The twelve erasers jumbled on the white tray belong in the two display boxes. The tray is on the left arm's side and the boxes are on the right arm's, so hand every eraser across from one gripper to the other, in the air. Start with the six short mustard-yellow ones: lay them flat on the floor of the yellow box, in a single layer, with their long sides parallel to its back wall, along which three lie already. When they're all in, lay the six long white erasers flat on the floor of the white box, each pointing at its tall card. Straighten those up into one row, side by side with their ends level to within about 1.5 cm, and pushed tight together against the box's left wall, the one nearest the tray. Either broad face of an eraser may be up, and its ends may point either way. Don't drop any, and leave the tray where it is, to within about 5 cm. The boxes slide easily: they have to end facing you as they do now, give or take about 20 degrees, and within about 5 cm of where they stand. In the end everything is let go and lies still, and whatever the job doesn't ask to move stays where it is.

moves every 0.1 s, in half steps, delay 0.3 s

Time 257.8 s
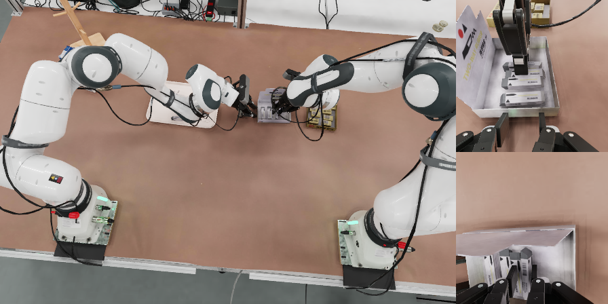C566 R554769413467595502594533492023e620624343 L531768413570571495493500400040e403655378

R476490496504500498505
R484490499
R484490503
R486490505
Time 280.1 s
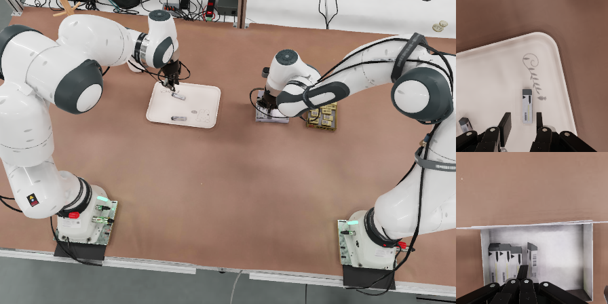C566 R546765413503600508599498490000e613625343 L443753434500600500535500594034e405619345

R485504511
R485504511
R485504509
R489506507
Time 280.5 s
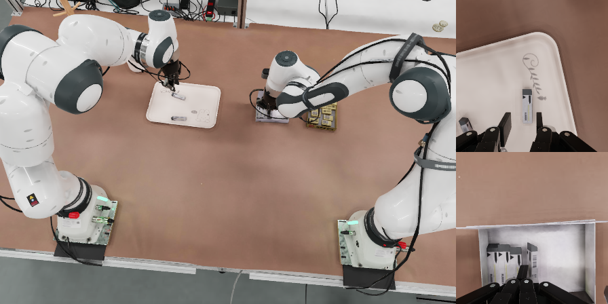C566 R546766413503600508599498490000e613626343 L443753434500600500535500594034e405619345

R492506505
R496504502
hold
hold
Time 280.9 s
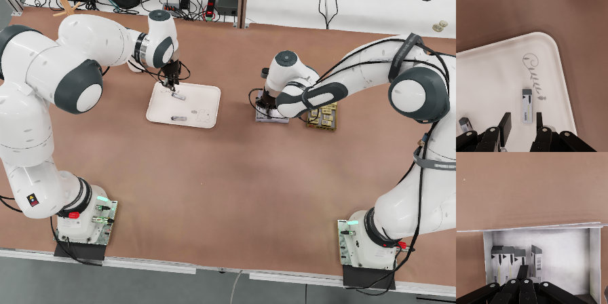C566 R544766414501600508600500490000e613627344 L443753434500600500535500594034e405619345

hold
hold
hold
hold
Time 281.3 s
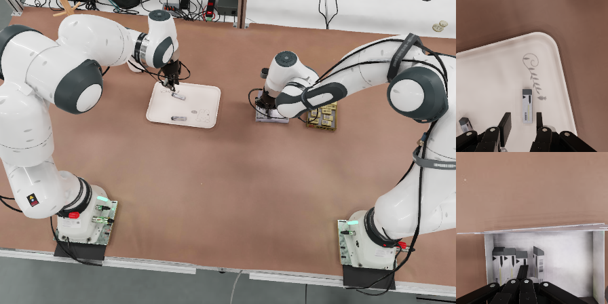C566 R544767415501600509600500490000e613627344 L443753434500600500535500594034e405619345

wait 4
R508498499
R516498499
R522496496
R528496495
R531496493
R535494491
R537494489
R541492486
R535490485
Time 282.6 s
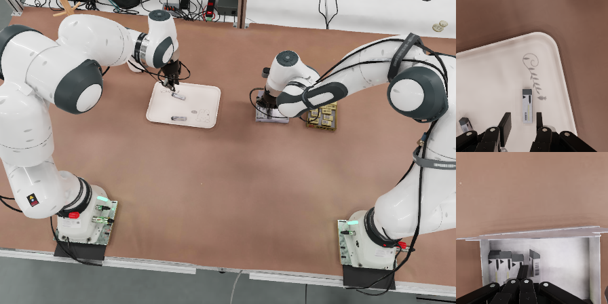C566 R546767415501600509599500489000e613627344 L443753434500600500535500594034e405619345

R529490485
R523488484
R519488484
R519476486
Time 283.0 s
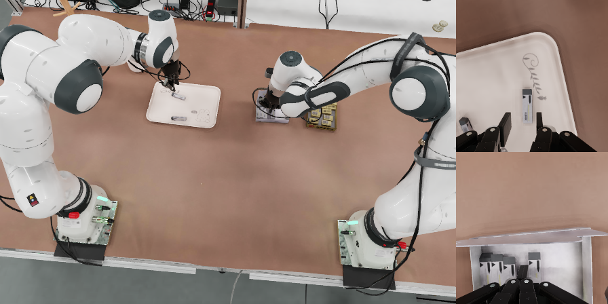C566 R549767416501600508599500488000e614627344 L443753434500600500535500594034e405619345

R519462486
R519438486502494500500
R516420482
R514402473502496498534
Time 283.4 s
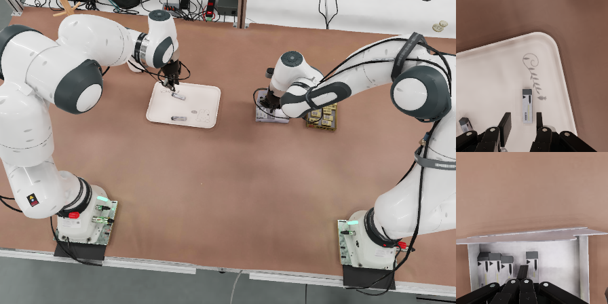C566 R549766416501600509599500489000e615625343 L443753434500600500535500594034e405619345

R513390463500496498534
R510394457500496496532
R510402453500496496518
R514436459
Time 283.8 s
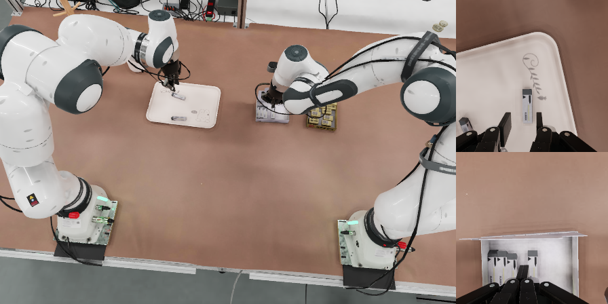C566 R549755416500599513600501491015e616620337 L443753434500600500535500594034e405619345

R515466466
R516488474494500499500
R514500479492500501500
R510502483492500501500
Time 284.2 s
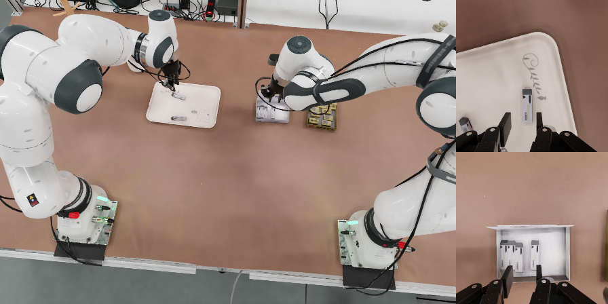C566 R549742413501599515600500493033e617614329 L443753434500600500535500594034e405619345

R507500485492500501500
R505496488
R501496492
R502494496
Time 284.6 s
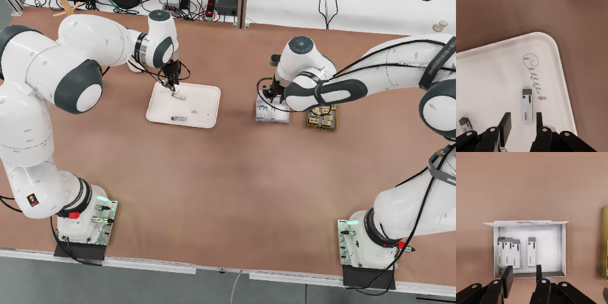C566 R550743411501599513600500493033e617613327 L443753434500600500535500594034e405619345

R502494498
R502496500
hold
hold
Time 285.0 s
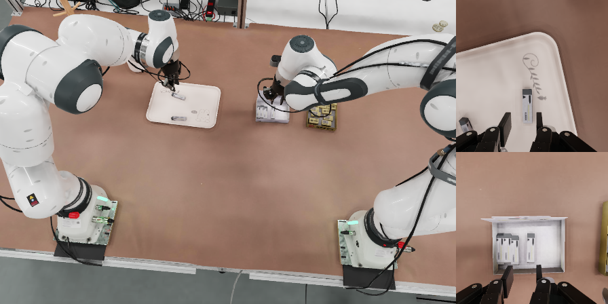C566 R550743410501599511600500493033e618612327 L443753434500600500535500594034e405619345

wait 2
L523512492
L547524482498500498500
L545524484
L534542495
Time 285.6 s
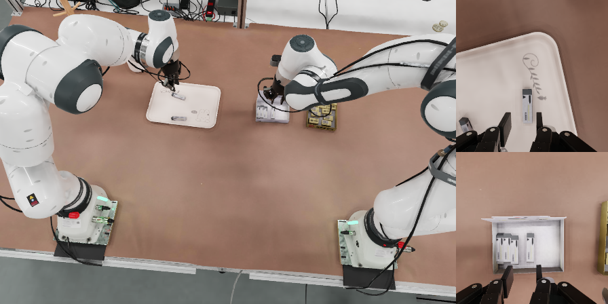C566 R550742410501599512600500493033e618612326 L443753434500600500535500594034e405619345

L517556508
L508558517
L502564518
L502560520
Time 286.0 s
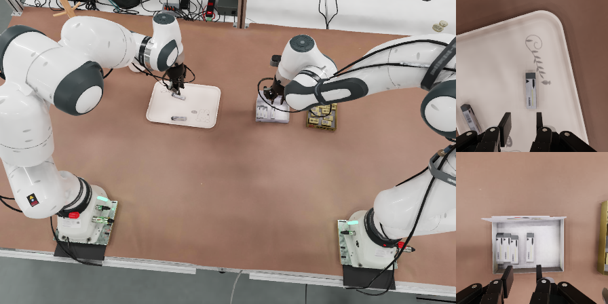C566 R550742410501599512600500493033e618612326 L449755430503600498536501593034e406619345

L504554520
L504548520
L504544520
L504540520
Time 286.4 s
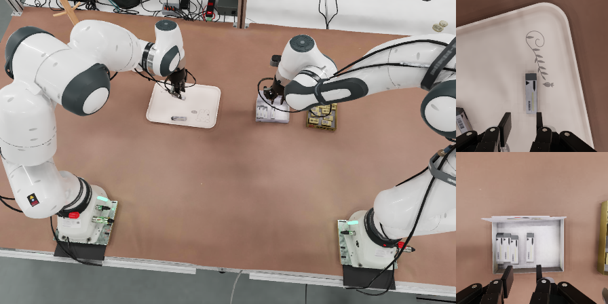C566 R550742410501599512600500493033e618612326 L449761430502600498535501594034e409622346

L504540520
L504540518
L504538518
L504534520
